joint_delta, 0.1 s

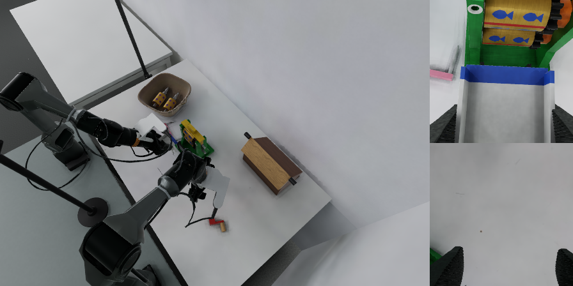R joints 20 98 -72 -2 61 75, 330 -178 127, 19 3 -98, -80 -57 -17, 70. L joints -55 93 -59 44 39 -92, 302 39 131, 60 -8 -79, 7 -99 16, 60. Camera 187 -437 902, 30 41 -86, 80 -60 -1

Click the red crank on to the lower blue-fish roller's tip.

R365499558618505510501 L500508491498489506488
